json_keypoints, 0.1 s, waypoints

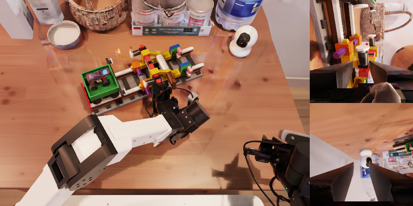R 217 -318 155, 78 -7 -63, 15 99 7, 24. L 401 -12 91, 88 40 -24, 24 5 97, 28. Camera 3 -4 784, 45 -2 -90, 2 -100 3
{"right": {"points": [123.5, -309.6, 230.0, 213.4, -340.0, 153.3, 220.0, -296.4, 156.6]}, "left": {"points": [294.5, -60.1, 120.1, 406.3, -10.8, 114.5, 394.9, -13.1, 68.2]}}

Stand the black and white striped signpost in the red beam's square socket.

{"right": {"points": [151.8, -270.3, 234.1, 222.1, -284.3, 135.3, 233.4, -242.8, 147.5]}, "left": {"points": [266.3, -45.9, 149.0, 374.3, 9.1, 132.9, 362.2, 0.1, 88.6]}}
